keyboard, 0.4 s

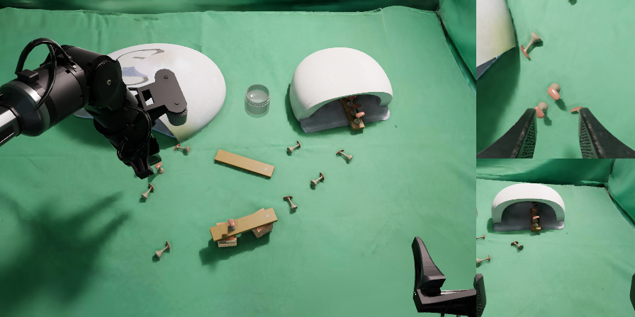R 281 529 180, -5 29 96, 100 -5 6, 100. L -142 584 358, 19 97 17, 38 8 -92, 29. Camera 681, 0 86 50, 100 0 0

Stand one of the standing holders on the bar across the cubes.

L> a11 f18 w7 k2 e3 j1
